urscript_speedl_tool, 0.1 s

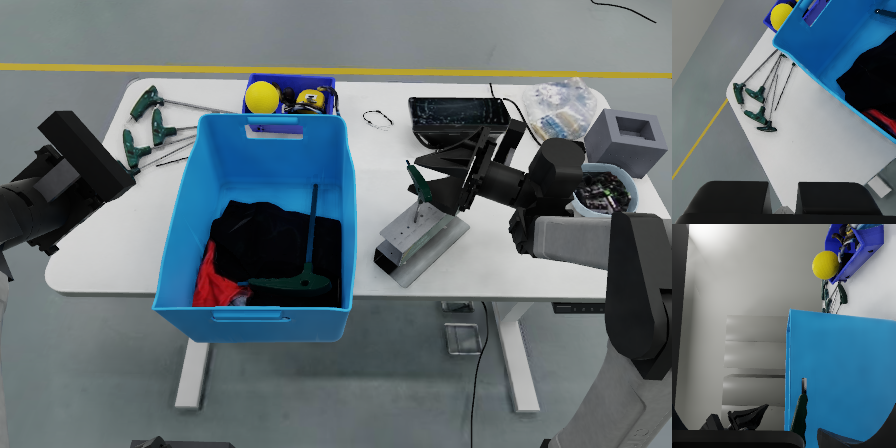R 138 497 442, -90 0 44, 0 100 2, 60. L -332 439 328, 3 64 77, 62 60 -51, 0. Camera 685, 2 82 58, 100 -2 0

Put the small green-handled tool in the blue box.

speedl(in_tool([0.002, 0.002, -0.007, -0.02, 0.02, 0.02]), a=5) # right
rq_move(203) # right
speedl(in_tool([0.000, 0.000, 0.000, 0.00, 0.00, 0.00]), a=5) # left
rq_move(255) # left
